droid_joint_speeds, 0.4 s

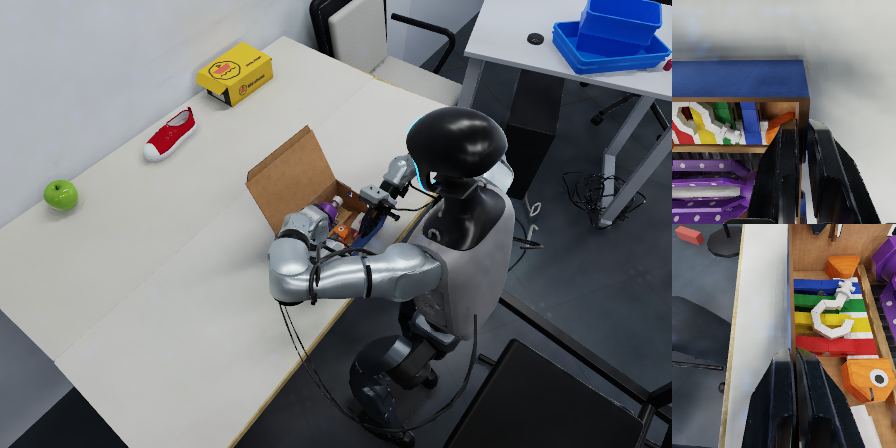R joints -45 -64 56 -26 45 20 33, 198 -13 64, -2 84 -55, 100 -1 -4, 3. L joints -95 68 -96 -17 14 -30 -59, 225 125 61, -1 -1 -100, 0 100 -1, 5. Camera -145 516 958, 37 -46 -81, -78 -63 0

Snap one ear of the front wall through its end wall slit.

[0.00, 0.00, 0.00, 0.00, 0.00, 0.00, 0.00, 1.00, 0.01, 0.00, 0.00, 0.00, 0.01, 0.00, 0.02, 0.99]
